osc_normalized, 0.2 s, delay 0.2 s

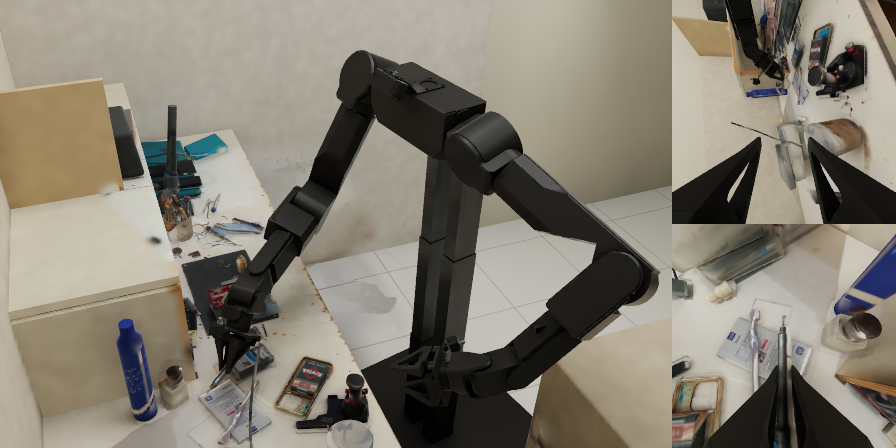R 638 7 86, 54 36 -76, 54 -84 -2, 14. L 392 333 215, 60 -72 -34, -21 26 -94, 54. Base. Camera 1022 1109 1261, -43 -70 -56, -85 52 0

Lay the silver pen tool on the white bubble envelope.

[0.034, 0.008, -0.077, 0.000, -0.013, -0.006, 1.00, 0.000, 0.000, 0.000, 0.000, 0.000, 0.000, -0.08, 0.000, 0.000, 0.000]
